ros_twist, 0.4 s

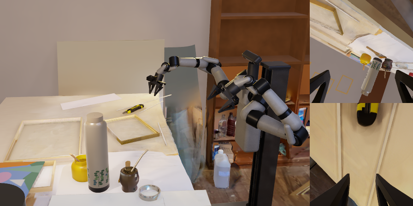R 527 -374 70, 37 15 -92, 72 -67 18, 35. L 318 257 214, 77 0 -64, -35 84 -41, 89. Base. Camera 829 1812 810, -13 -93 -34, -99 14 0

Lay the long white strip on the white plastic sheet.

right_twist: {linear: {x: 0.075, y: -0.039, z: 0.004}, angular: {x: 0.30, y: 0.05, z: -0.40}}
right_gripper: {position: 0.029}
left_twist: {linear: {x: 0.000, y: 0.000, z: 0.000}, angular: {x: 0.00, y: 0.00, z: 0.00}}
left_gripper: {position: 0.089}
cmd_vel: {linear: {x: 0.000, y: 0.000}, angular: {z: 0.000}}
